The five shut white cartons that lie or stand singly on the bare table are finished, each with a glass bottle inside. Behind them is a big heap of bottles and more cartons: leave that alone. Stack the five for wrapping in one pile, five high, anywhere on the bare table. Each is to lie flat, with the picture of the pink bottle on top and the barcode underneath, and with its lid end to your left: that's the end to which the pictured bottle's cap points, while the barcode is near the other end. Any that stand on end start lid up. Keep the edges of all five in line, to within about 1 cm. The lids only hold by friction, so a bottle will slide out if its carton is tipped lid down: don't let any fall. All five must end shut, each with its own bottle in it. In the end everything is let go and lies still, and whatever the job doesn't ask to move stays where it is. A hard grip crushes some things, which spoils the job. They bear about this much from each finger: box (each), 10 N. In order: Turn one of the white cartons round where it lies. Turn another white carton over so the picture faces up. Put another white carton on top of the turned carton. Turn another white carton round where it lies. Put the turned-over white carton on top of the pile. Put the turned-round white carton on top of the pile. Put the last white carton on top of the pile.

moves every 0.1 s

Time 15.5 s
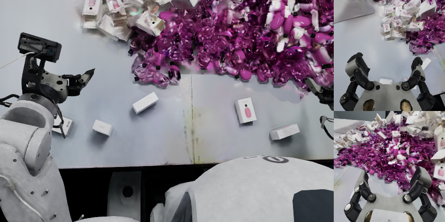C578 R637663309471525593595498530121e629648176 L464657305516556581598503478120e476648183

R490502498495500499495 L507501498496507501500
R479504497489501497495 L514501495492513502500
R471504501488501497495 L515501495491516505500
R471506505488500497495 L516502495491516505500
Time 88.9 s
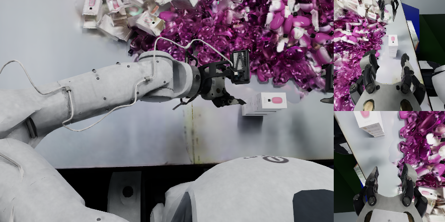C578 R643673296467594505515500599066e687596220 L575658291594533502502500400064e446614259

hold
hold
hold
hold
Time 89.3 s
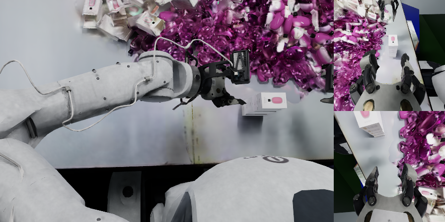C578 R643673296467594505515500599066e687596220 L575658291594533502502500400064e446614259

done
